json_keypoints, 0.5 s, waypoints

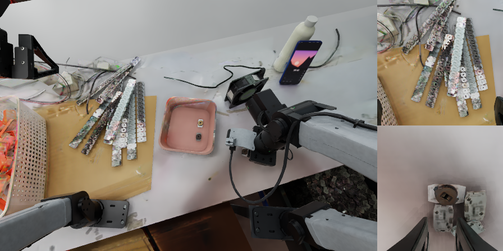R 194 -195 25, 0 -1 -100, 98 -20 0, 25. L 269 320 308, 46 0 -89, -1 -100 0, 98. Camera 56 -4 554, 39 4 -92, 5 -100 -2
{"right": {"points": [194.1, -193.2, 145.4, 171.4, -190.0, 25.5, 215.6, -199.2, 25.4]}, "left": {"points": [213.9, 320.2, 415.1, 268.2, 261.1, 308.1, 269.1, 379.3, 308.6]}}

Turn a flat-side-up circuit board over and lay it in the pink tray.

{"right": {"points": [195.5, -192.4, 135.7, 172.8, -189.0, 15.9, 216.0, -198.2, 15.6]}}
